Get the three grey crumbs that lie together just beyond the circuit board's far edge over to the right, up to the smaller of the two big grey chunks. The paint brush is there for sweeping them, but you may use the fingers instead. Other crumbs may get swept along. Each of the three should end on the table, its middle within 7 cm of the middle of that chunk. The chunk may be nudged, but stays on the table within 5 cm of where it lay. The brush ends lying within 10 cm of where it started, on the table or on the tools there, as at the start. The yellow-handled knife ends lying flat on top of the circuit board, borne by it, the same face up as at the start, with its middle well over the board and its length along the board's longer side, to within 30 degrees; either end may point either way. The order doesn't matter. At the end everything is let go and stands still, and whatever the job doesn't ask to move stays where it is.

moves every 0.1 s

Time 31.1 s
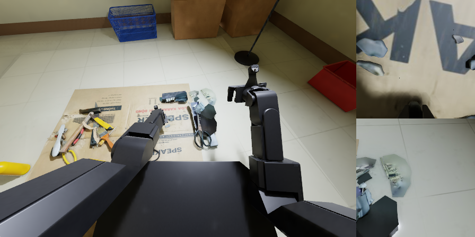C560 R571598349508556583599486500099e580605239 L467684343496599511595500530010e453595274

L502501502
L502499501
L503499501
L503499501
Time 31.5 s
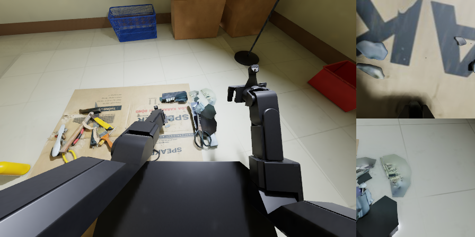C560 R571598349508556583599486500099e580605239 L466684343496599511595501530010e453594275

L503498501
L503497503
L503497503
L503498502
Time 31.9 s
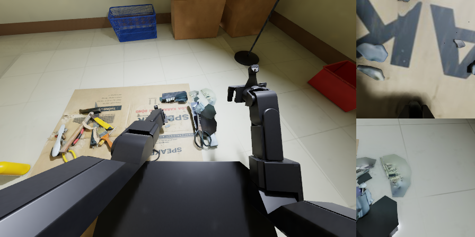C560 R571598349508556583599486500099e580605239 L466684343496599511595501530010e453593276

L503499499
L503500498
L503500499
L503500498
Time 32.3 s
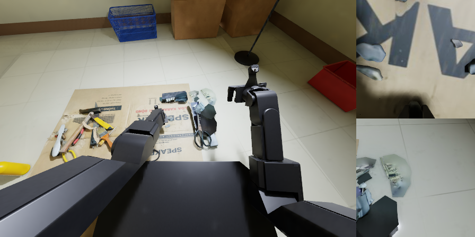C560 R571598349508556583599486500099e580605239 L467684343496599511595500530010e453593276

hold
hold
hold
hold
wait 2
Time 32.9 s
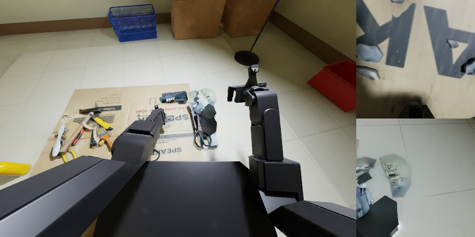C560 R571598349508556583599486500099e580605239 L467683344496599511596500530010e453593276

hold
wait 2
L500497500500500500530
L500496500500500500530
L492493499500502500519
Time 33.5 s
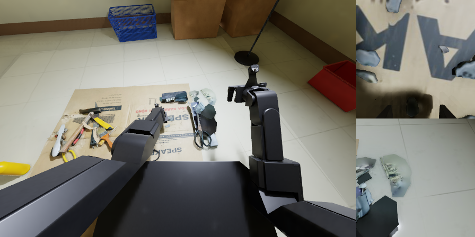C560 R571598349508556583599486500099e580605239 L468681345497599512596499529038e453594276

L483494493498503500500
L464497492499504501500
L446498495499504503500
L434499497499502505500
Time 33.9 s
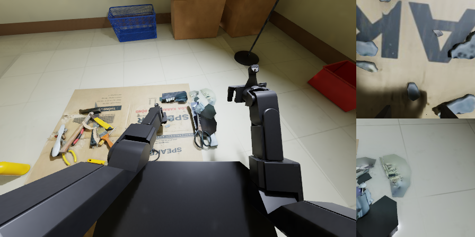C560 R571598348508556583599486500099e580605239 L465679343502600509598496520039e449596271

L435501495498502504500
L446503493498503503500
L449504491497502503500
L452503491497500504500
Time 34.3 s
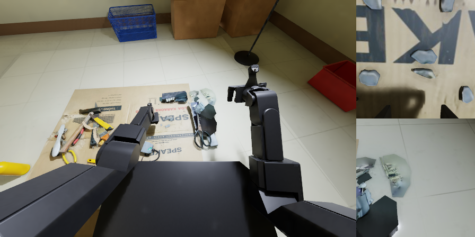C560 R571598349508556583599486500099e580605239 L453679343502600507599497514039e441596270

L456503492498500504500
L462503493498500503500
L463503492498500503500
L464503492498499503500
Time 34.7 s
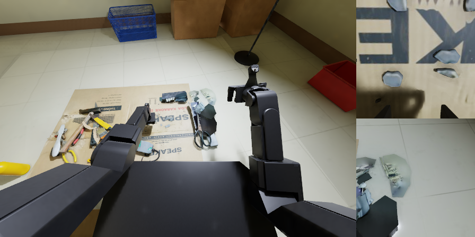C560 R571598349508556583599486500099e580605239 L449678343502600507599497511039e438596270

L467506493499498503500
L471509493499498503500
L474510492497498503500
L474510492497497503500
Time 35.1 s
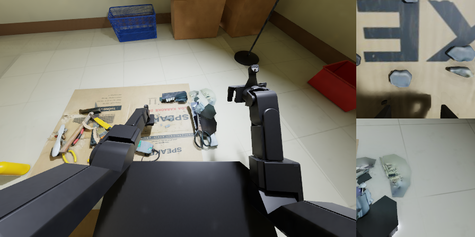C560 R571598349508556583599486500099e580605239 L448681341502600506599497511039e437595270

L475508495498497503500
L477502500499498503500
L478499501
L479499500
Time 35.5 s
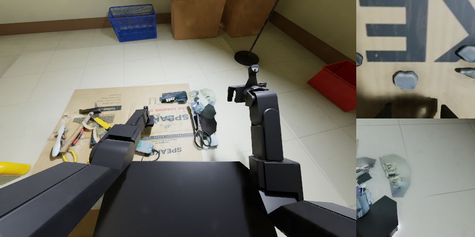C560 R571598349508556583599486500099e580605239 L446683340501600505599498511039e437595271

L479499499
L479499499
L480498500
L484498500
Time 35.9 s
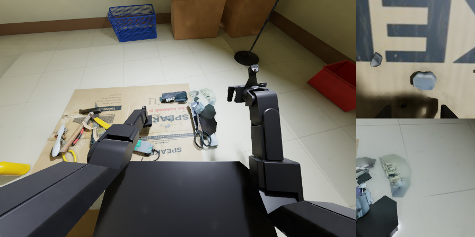C560 R571598349508556583599486500099e580605239 L442683340499600505599500512039e435594271

L493499501
hold
hold
hold
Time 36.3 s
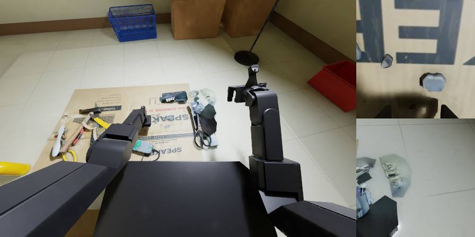C560 R571598349508556583599486500099e580605239 L441683340499600504599501513039e435594271

hold
L500501499500500499495
L500503498500500499495
L499504497500499500494
L499504498500499500494
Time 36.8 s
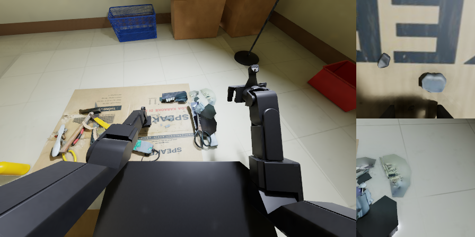C560 R571598349508556583599486500099e580605239 L441685339500600505599500512031e435594272

L500502499500500500494
L500502499499500500494
L501501501500500500494
L501501500500500500494
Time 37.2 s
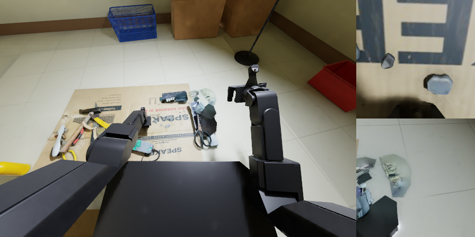C560 R571598349508556583599486500099e580605239 L441685339499600504599500513022e435593272

L502500500500500500494
L503500500500500500494
L503500500500500500494
L503500500500500499494
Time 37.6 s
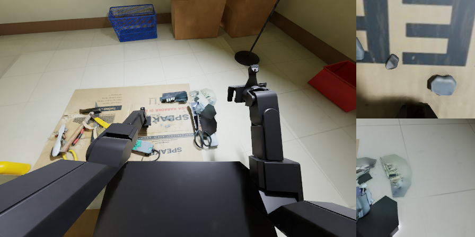C560 R571598349508556583599486500099e580605239 L441685339499600505599501513013e435593273

L504500500500501499495
L503501499500500500495
L502500499500500500495
L504500499500500499495
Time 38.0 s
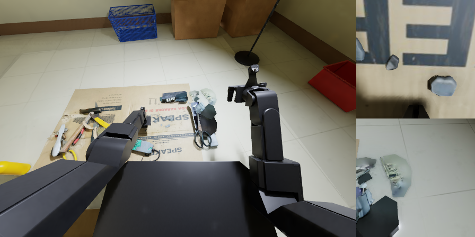C560 R571598349508556583599486500099e580605239 L440685339499600505599501513004e435593273

L504500499
L503500499
hold
L501499500500500500507
L501498500
L501495501
L509491502
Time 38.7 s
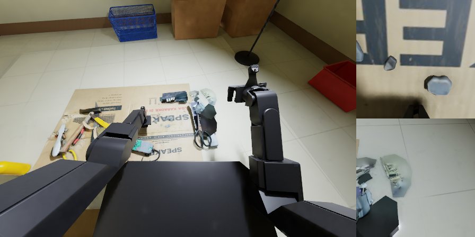C560 R571598349508556583599486500099e580605239 L441684340499600504599500513004e435593273

L516490499
L530493493
L543493492
L550493496501503498500
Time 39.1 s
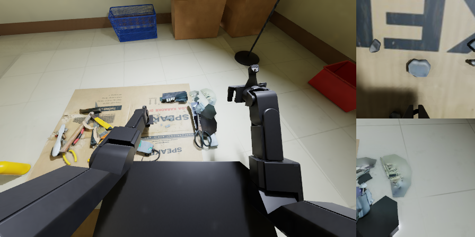C560 R571598348508556583599486500099e580605239 L447681339498600504599502515004e438597268

L550495498501503498500
L542498497
L538501494
L533502492
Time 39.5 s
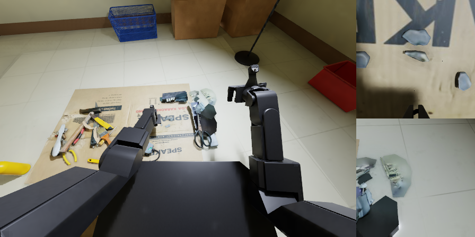C560 R571598348508556583599486500099e580605239 L459679339498600505599501514004e444598267

L529503492
L526503493
L525502494
L522503494
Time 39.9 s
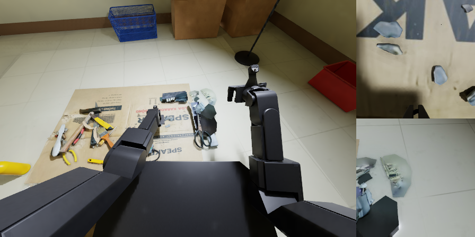C560 R571598348508556583599486500099e580605239 L464679338498600506599501514004e447599267

L517506494
L513509494
L512509494
L513508494
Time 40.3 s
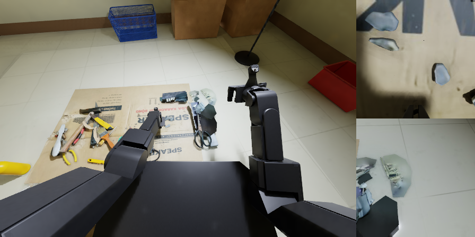C560 R571598349508556583599486500099e580605239 L464683336497600505599502514004e448599267

L514506497
L514502500e502496507
L514499502e502496506
L507497503
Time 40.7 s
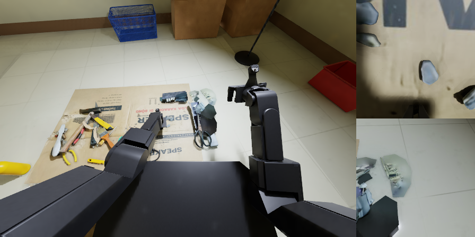C560 R571598348508556583599486500099e580605239 L466684335499600504599500514004e448598268

L504498502
L505498502
L505498501
L505498501
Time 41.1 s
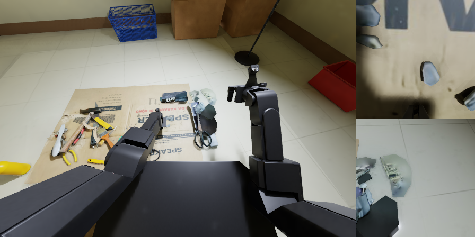C560 R571598348508556583599486500099e580605239 L466684336499600504599500513004e448598269

L505498501
L505498501
L505499501
L504499500
L502499499
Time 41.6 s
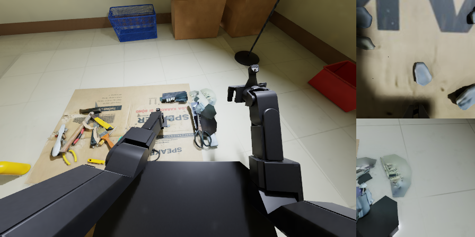C560 R571598348508556583599486500099e580605239 L467684336499600504599500513004e449598269

hold
hold
L500498499500500500536
L500496499500500500536
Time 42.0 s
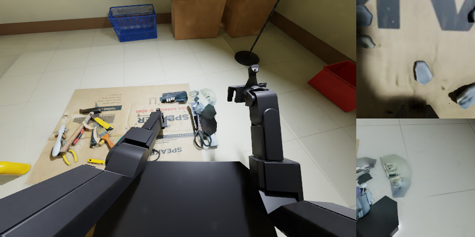C560 R571598348508556583599486500099e580605239 L467684336499600504599500513025e449598269

L492492500501500499524
L483490500501500500505
L465494495
L448499491
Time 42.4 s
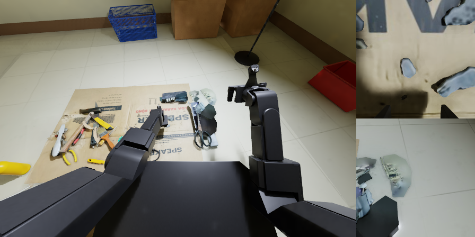C560 R571598348508556583599486500099e580605239 L468679337502600505599497510039e447599267

L437501491500497503500
L438501493501497503500
L447501493501498502500
L450501493500497502500
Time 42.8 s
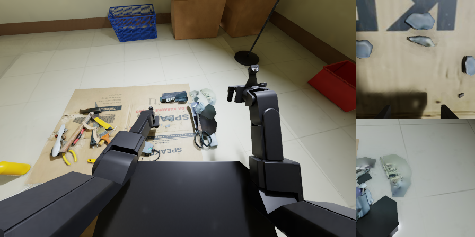C560 R571598348508556583599486500099e580605239 L455679336501600506600498509039e439599263

L452501493499496503500
L458501493499497502500
L463501493
L463501493500497502500
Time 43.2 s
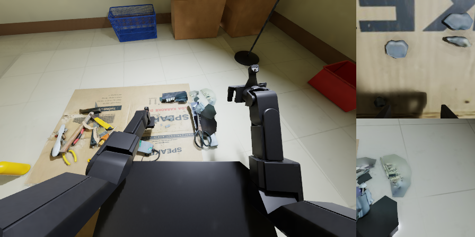C560 R571598348508556583599486500099e580605239 L448679335501600505600498509039e435599262

L465501493500497502500
L470504493500497502500
L474507495500497502500
L475508493499497502500
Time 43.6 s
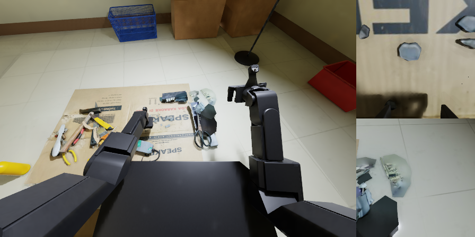C560 R571598349508556583599486500099e580605239 L446680335501600507600498509039e434599262

L476509492498497502500
L477508495498497502500
L478506494498497502500
L480501498499497501500
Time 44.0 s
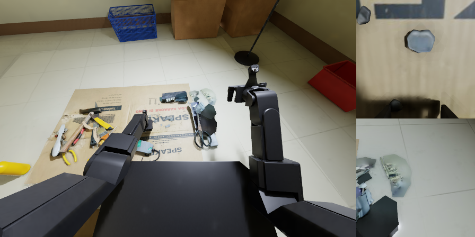C560 R571598349508556583599486500099e580605239 L445684332500600504599499510039e433599262

L482497502
L481497501
L481497501500497502500
L481497501500497502500
L482497502
L485498501
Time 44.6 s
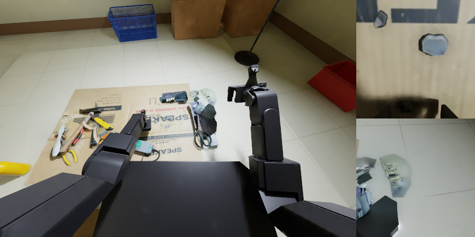C560 R571598348508556583599486500099e580605239 L442683333499600504599500511039e432598262

L491499500
L498500498
hold
hold
L500502499501500500495
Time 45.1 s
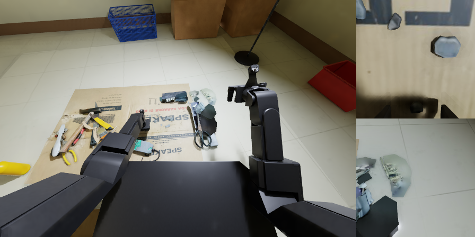C560 R571598349508556583599486500099e580605239 L440683333499600505599500512038e432598262

L500504498500500500495
L500506496499500500494
L500506496499500500494
L502503499500500499494
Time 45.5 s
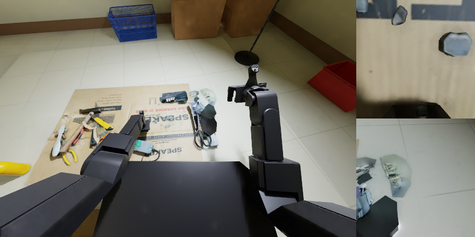C560 R571598349508556583599486500099e580605239 L440685331499600504599501513029e432598262

L502501502500500499494
L501500501500500500494
L502500501500500500494
L502501499500501500494
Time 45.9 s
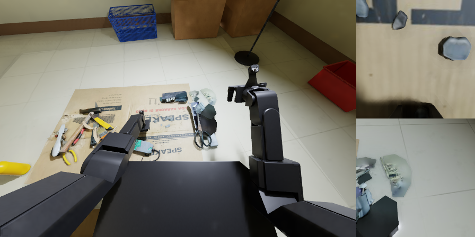C560 R571598349508556583599486500099e580605239 L440685332499600505599500513020e432598263

L502501499500501500494
L502500499500500500494
L503500499499500500494
L504500499500501500495
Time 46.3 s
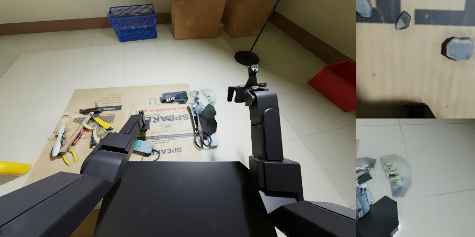C560 R571598348508556583599486500099e580605239 L439685332499600505599501513011e432598263

L504500500500501500495
L504500499500501499495
L503500499500500499495
L503500499500500500495
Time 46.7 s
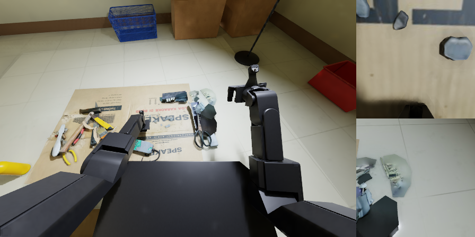C560 R571598348508556583599486500099e580605239 L439685332499600505599500512009e432598263

L502500500500500500507
L503499501
L501500500
L501498499
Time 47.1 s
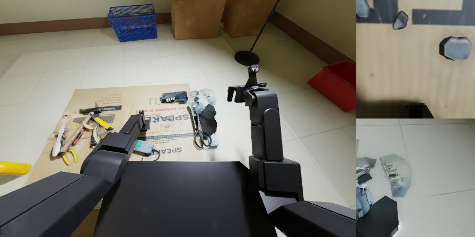C560 R571598348508556583599486500099e580605239 L439685332499600505599500512009e432598263

L501496499
L507492501
L513488503
L527489500
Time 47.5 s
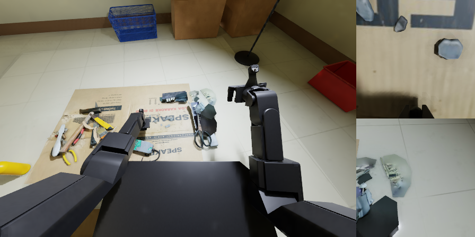C560 R571598348508556583599486500099e580605239 L440682333498600504599501514009e432598262

L541491498
L544493499501502497500
L548496499501503497500
L545498498
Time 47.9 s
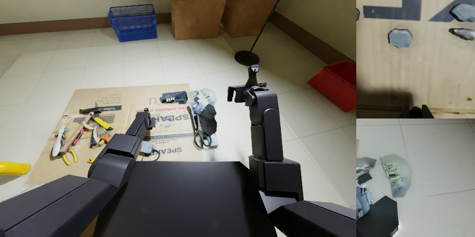C560 R571598348508556583599486500099e580605239 L449680333498600505599501515009e437600260

L548500496
L551501496500503498500
L542500497
L536500496
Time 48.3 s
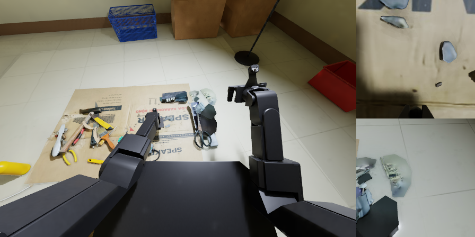C560 R571598348508556583599486500099e580605239 L462680333498600505599501514009e444601261

L529500497
L526502497
L524503497
L523502497
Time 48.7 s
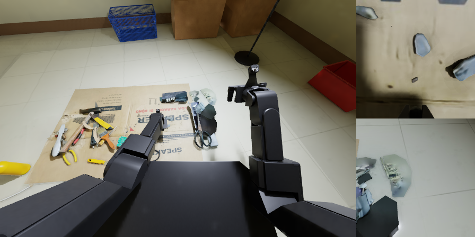C560 R571598348508556583599486500099e580605239 L469681331498600505599501514009e448602261

L519500497
L515502498
L512505500e502496507
L513506498e502496508
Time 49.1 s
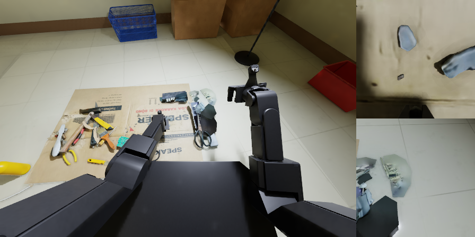C560 R571598348508556583599486500099e580605239 L471683330499600504599500514009e449601262

L507504501
L503502505
L504500505
L505499503
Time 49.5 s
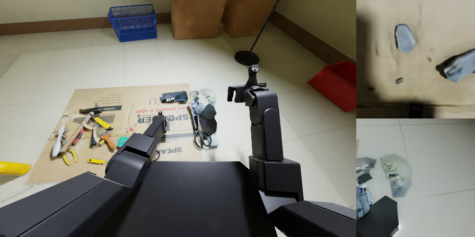C560 R571598348508556583599486500099e580605239 L471685330498600504599501513009e449601263

L506497504
L507497504
L507496504
L507496504
L507496504
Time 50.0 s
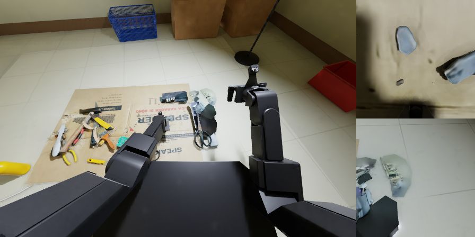C560 R571598348508556583599486500099e580605239 L471685330498600504599501513009e449600264

L507497502
L506499500
L505499500
L503500499
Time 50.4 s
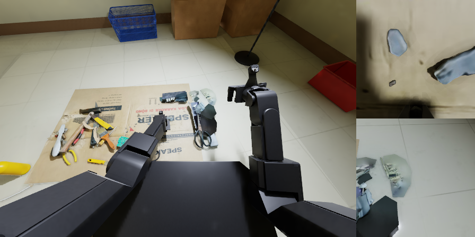C560 R571598348508556583599486500099e580605239 L472684331499600504599501513009e450600264

hold
hold
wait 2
L500497500500500500540
L500493500500500500540
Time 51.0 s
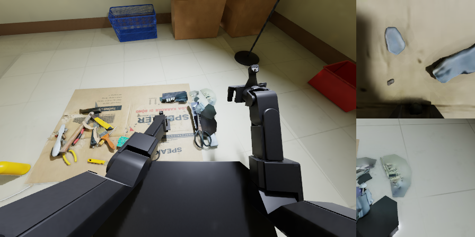C560 R571598348508556583599486500099e580605239 L473684330499600504599501513032e450600264

L498487500501501500528
L496482500502502500508
L479473493502509501500
L462468483501515502500
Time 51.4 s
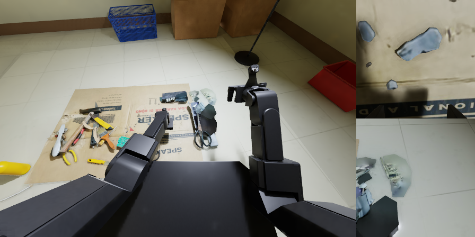C560 R571598348508556583599486500099e580605239 L477674329504600502600496502049e447602260

L439470483503517505500
L433472486504517505500
L443479485503517504500
L448487482502517504500e444487482
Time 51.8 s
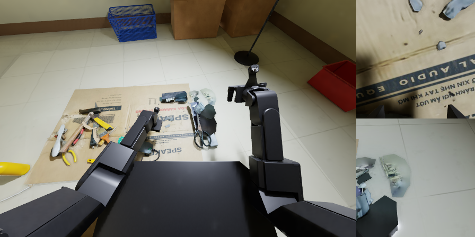C560 R571598348508556583599486500099e580605239 L462666325503600504598498479049e430602252

L457495483501511504500e455487487
L451499484501511506500
L454501480500515503500
L454502481500511504500
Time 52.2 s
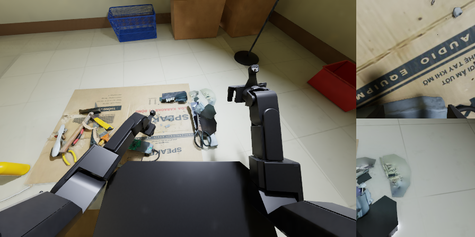C560 R571598349508556583599486500099e580605239 L451665319504600504591498458049e416597248

L449503480499510506500
L454502479499514504500
L456501482500511504500
L450502480499511505500
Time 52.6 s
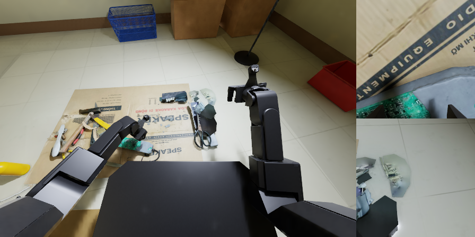C560 R571598349508556583599486500099e580605239 L441666314504600504582499443049e405592245

L453502478499515504500
L453502480499511506500
L449503478499511506500
L452503477499515504500
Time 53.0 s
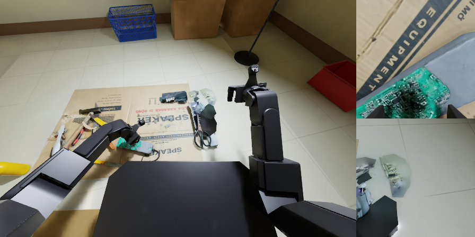C560 R571598349508556583599486500099e580605239 L433666310506600505570499429049e398587243

L450503478498510506500
L446503477498510507500
L449503476498514505500
L451502477497511506500
